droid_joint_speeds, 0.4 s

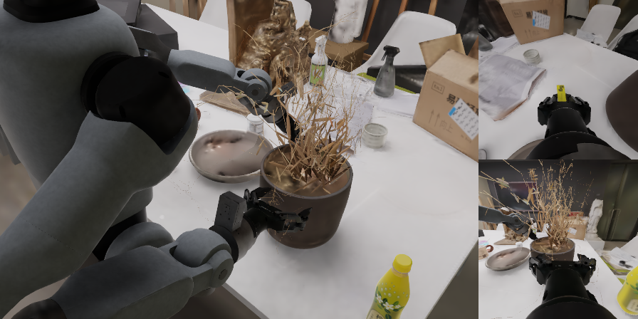R joints -131 75 36 135 10 6 -3, 311 -222 212, 96 14 -22, 15 -99 0, 102. L joints 8 -64 52 -68 -69 37 -3, 651 -26 63, 46 -43 -78, -69 -72 0, 27. Camera -234 -636 806, 55 59 -59, 73 -68 0

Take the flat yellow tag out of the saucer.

[0.00, 0.00, 0.00, 0.00, 0.00, 0.00, 0.00, 0.00, -0.03, -0.14, 0.29, 0.31, -0.06, -0.31, 0.13, 0.85]
